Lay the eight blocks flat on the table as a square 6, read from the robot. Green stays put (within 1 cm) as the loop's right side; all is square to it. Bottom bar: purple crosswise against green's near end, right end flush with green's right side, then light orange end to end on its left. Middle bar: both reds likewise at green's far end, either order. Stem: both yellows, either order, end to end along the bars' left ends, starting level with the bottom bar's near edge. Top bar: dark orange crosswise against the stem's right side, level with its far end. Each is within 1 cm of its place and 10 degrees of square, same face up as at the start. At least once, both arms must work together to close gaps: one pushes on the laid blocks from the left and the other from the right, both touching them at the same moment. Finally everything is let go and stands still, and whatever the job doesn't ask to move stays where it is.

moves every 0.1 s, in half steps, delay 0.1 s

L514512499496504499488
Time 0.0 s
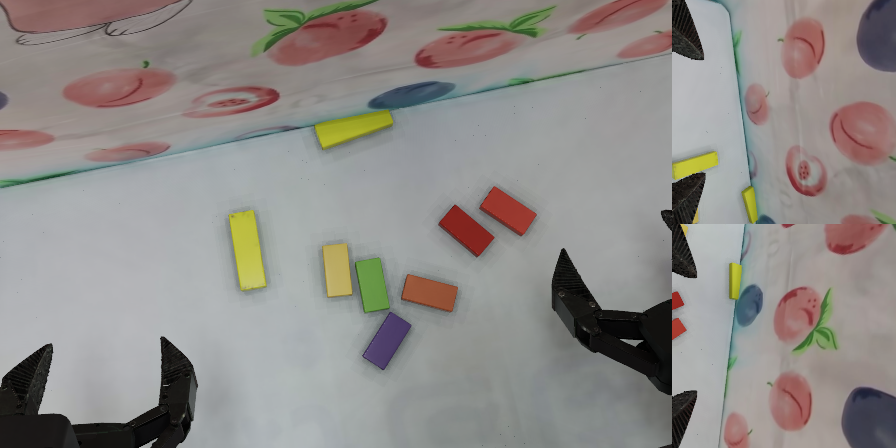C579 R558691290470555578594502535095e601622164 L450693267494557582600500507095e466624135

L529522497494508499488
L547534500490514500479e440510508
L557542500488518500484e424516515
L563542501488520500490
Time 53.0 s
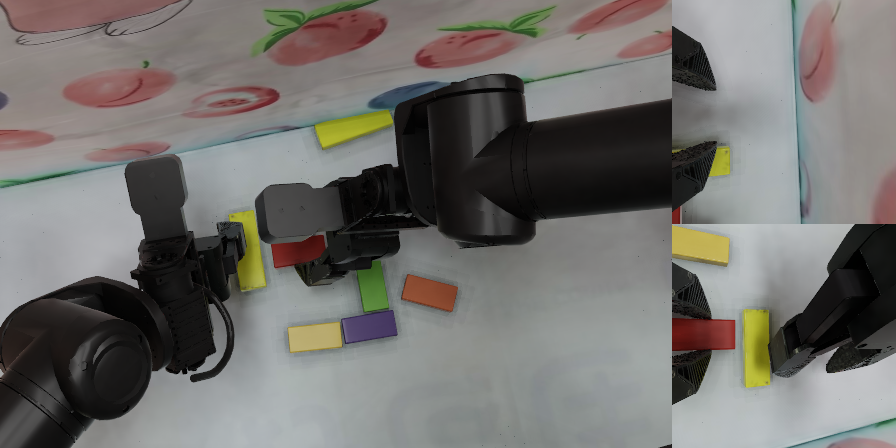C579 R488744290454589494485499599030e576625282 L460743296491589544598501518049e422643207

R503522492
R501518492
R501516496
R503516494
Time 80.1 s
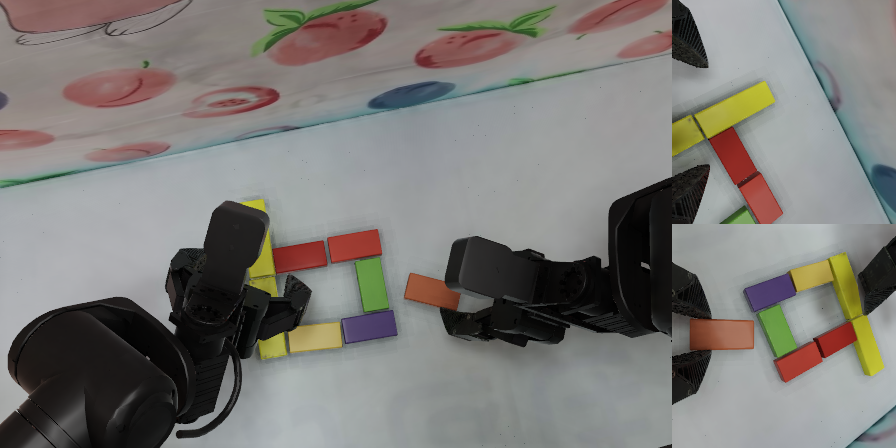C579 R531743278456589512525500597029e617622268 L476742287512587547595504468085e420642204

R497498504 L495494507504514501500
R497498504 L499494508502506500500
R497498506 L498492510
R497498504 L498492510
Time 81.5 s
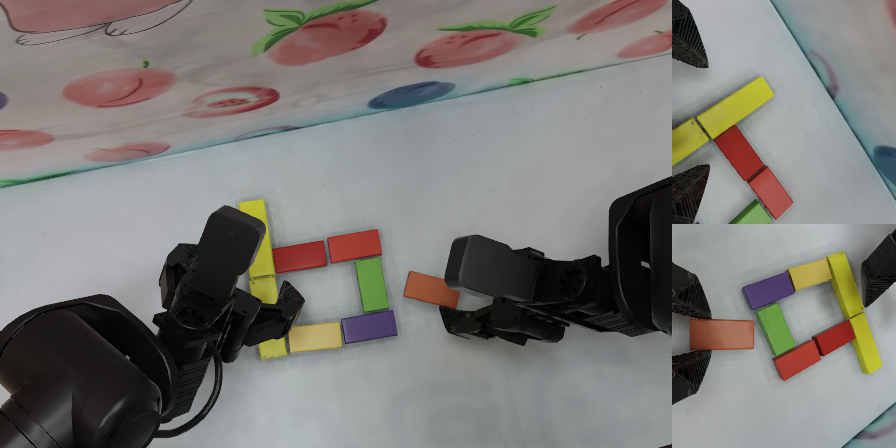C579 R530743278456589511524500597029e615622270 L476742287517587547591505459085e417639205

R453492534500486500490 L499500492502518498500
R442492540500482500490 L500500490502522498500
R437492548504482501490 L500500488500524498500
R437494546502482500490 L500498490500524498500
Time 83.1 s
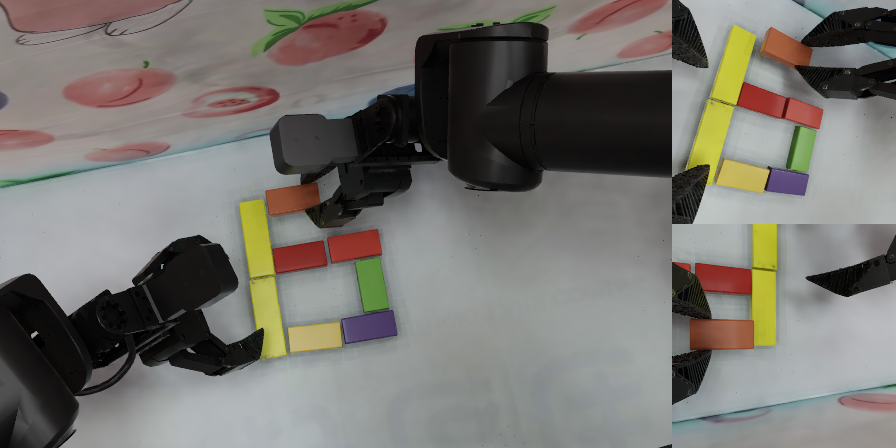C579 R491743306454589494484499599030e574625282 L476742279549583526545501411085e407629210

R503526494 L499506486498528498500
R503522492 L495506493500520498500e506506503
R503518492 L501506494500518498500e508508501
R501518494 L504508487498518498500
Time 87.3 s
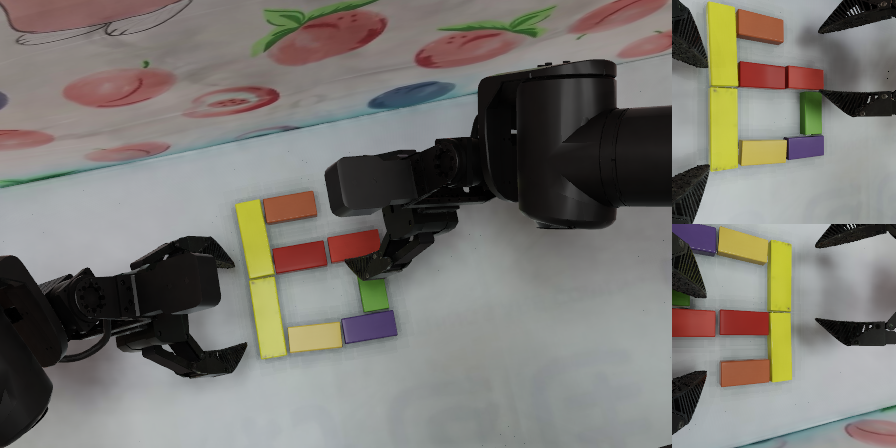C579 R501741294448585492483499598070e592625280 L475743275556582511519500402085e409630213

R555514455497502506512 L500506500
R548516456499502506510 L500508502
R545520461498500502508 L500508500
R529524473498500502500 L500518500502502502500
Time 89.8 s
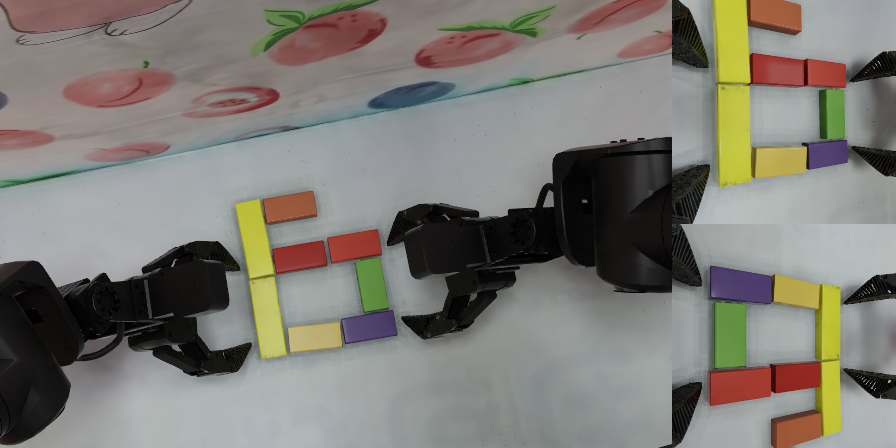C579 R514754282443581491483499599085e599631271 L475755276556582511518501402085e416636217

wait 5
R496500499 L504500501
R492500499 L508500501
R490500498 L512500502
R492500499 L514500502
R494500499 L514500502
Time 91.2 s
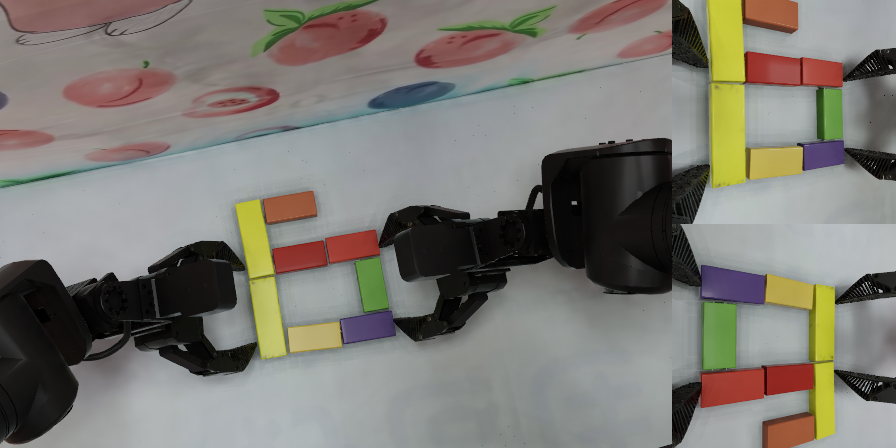C579 R512754282443581491483499598085e598632271 L477755276556582511518501402085e417637217

L508500501
L510500502
L508500501
L510498502
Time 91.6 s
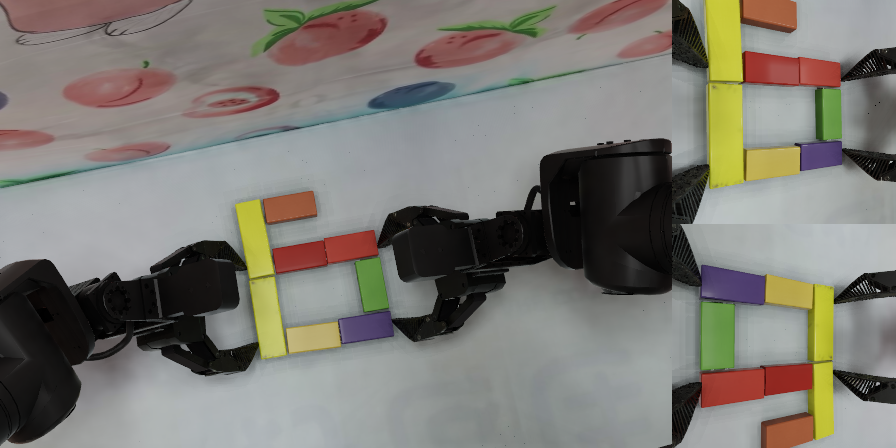C579 R512754282443581491483499599085e597632271 L477755276555582511518501402085e417637217

L510498502
L512498502
L512498502
L512498502
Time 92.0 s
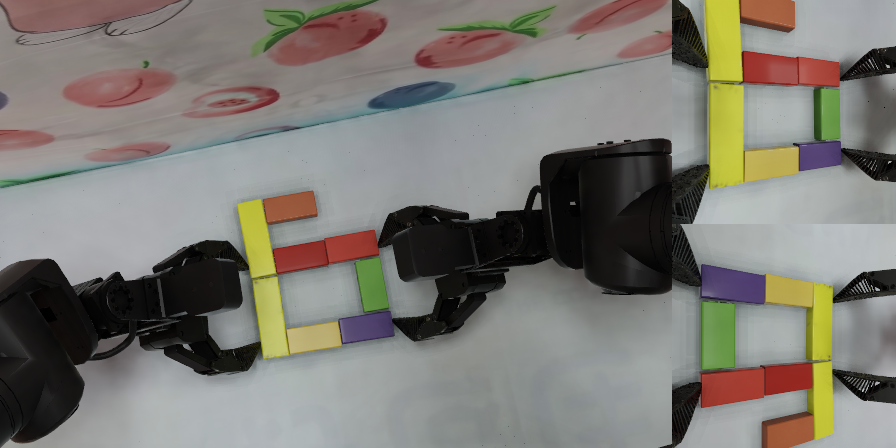C579 R512754282443582491483499599085e597632271 L478755276555583511518501402085e417637217

L514498502
L514498502
L516498503
L518496503
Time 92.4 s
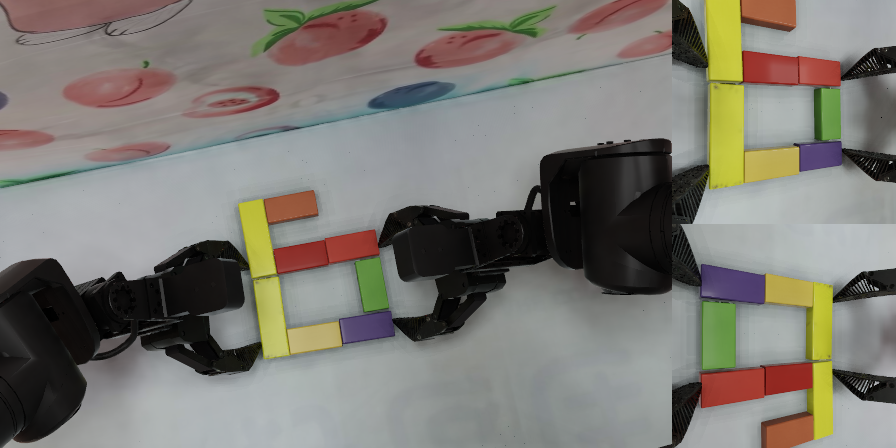C579 R512754282443582491483499599085e597632271 L478755276555583511518501402085e417637217

R500500500 L500500500500500500500
hold
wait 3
R506498501 L496498499
R512496502 L490496498
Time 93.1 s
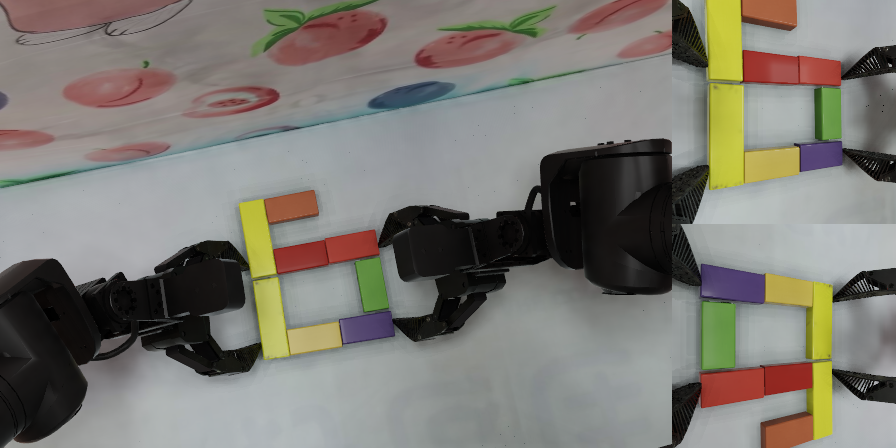C579 R512754282443581491483499599085e598631271 L478755276555583511518501402086e417637217

R522486504 L482486497
R529476507 L476474496
R540448505 L469446490
R545424500 L464420487
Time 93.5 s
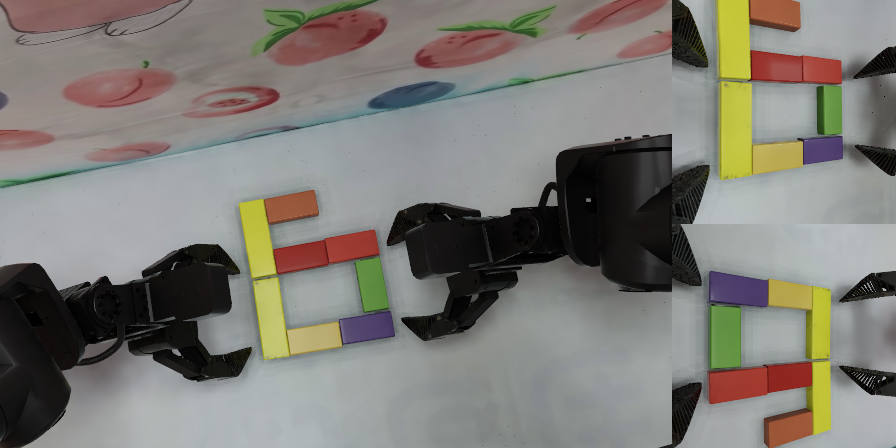C579 R516749281443581490483500598085e604627272 L474750273555583510518500402086e412633214

R540434501 L467432492
R536458502 L474454497
R524484502 L486476500
R513496504 L493490507
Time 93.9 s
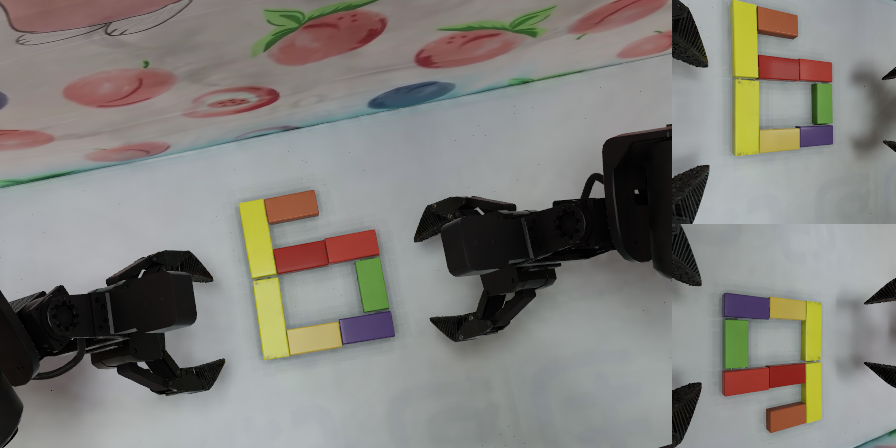C579 R521739281442581491483499599085e612620273 L469741271555583510518500402086e405626210

R506500501 L499496508
R506502501 L499496508
R506502501 L499496508
R506502501 L498496510
R506502503 L499496508
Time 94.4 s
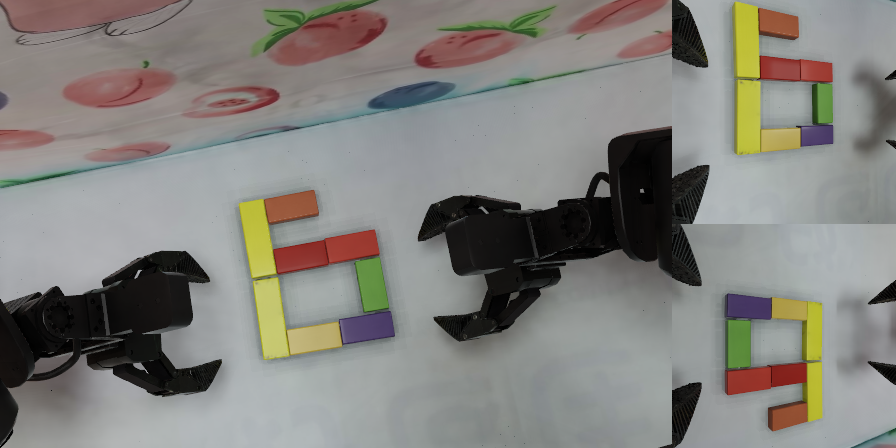C579 R522739281443581491483499599085e613620273 L469740271555583510518500402086e404626210

L499498504
hold
hold
hold
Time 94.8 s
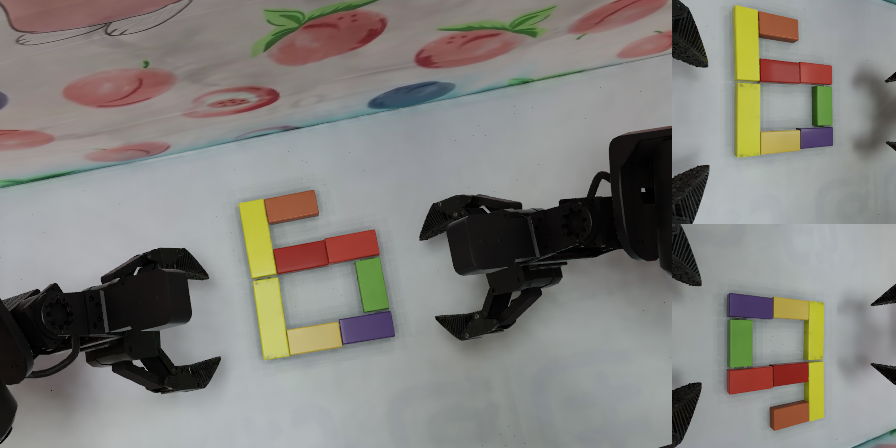C579 R522739281443581491483499599085e613620273 L468740271555583510518500402086e404626210

hold
hold
hold
hold
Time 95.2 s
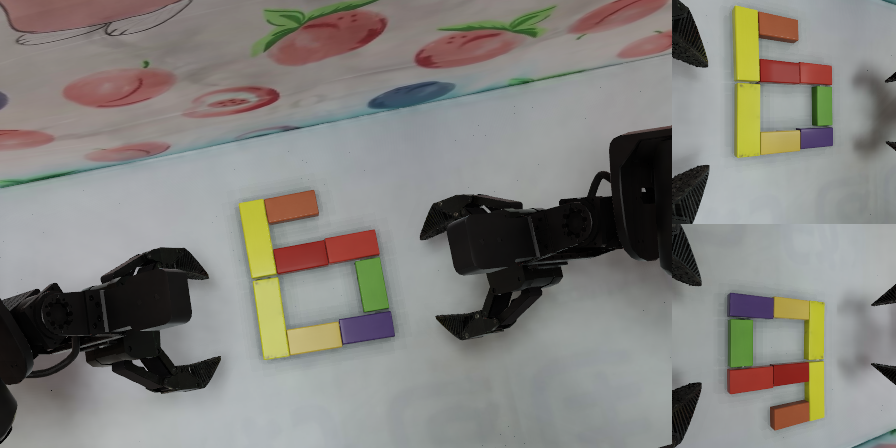C579 R523739281443581491483499599085e613620273 L468740271555583511518500402086e404626210

hold
hold
hold
hold
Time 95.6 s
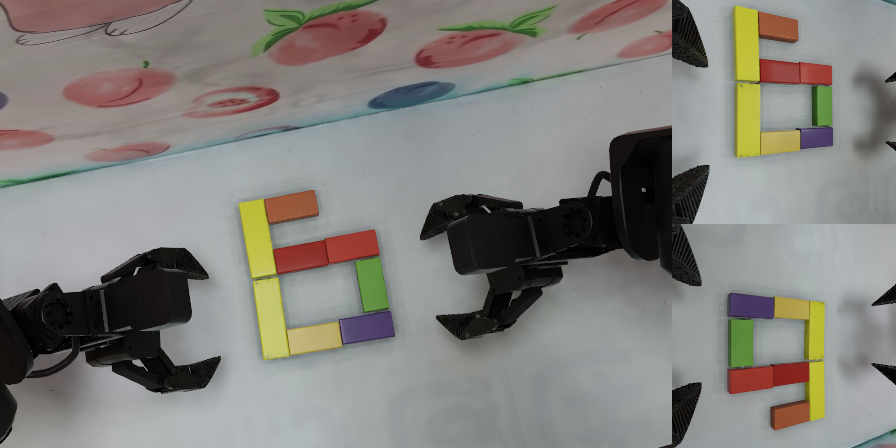C579 R523739281443581491483499599085e613620273 L468740271555583511518500402086e404626210

hold
hold
hold
hold
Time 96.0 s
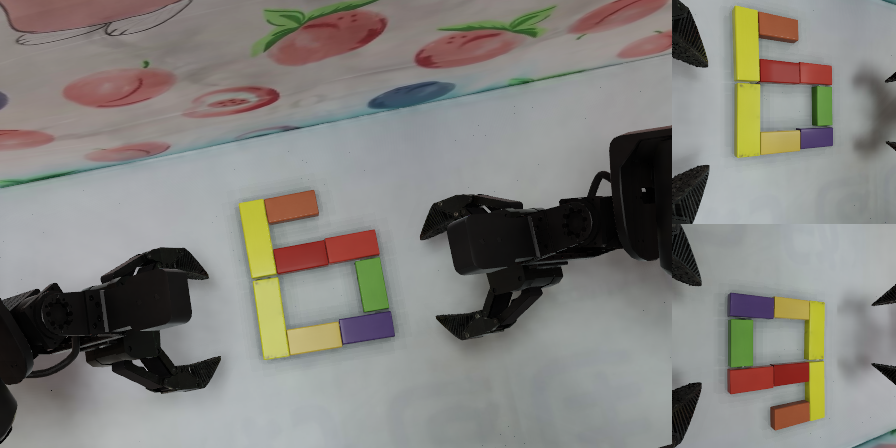C579 R523739281443581491483499599085e613620273 L468740271555583511518500402086e404626210

done
